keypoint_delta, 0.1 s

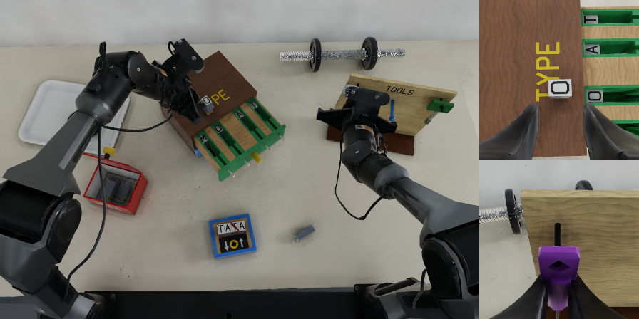R 263 703 427, 18 51 84, 98 0 -21, 16. L -96 669 421, 40 87 30, 59 0 -81, 36. Camera 865, 0 92 38, 100 -1 0

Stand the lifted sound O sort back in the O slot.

R501500505515500496484500503 L500500500503500496497500504
